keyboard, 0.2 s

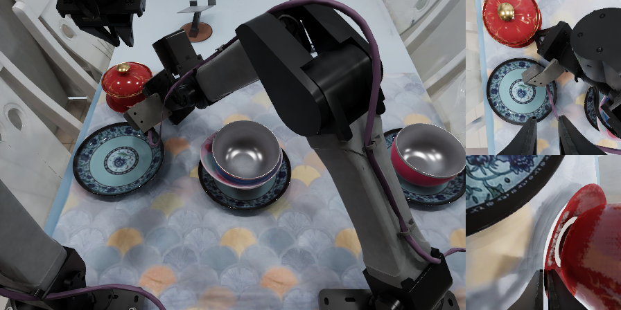R -184 528 515, -64 65 42, -52 -76 39, 3. L -168 297 425, -2 97 24, 100 1 2, 15. Camera 553, -1 82 58, 100 1 0

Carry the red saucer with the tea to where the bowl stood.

R> f1 w1 k1 e1 l1 z15
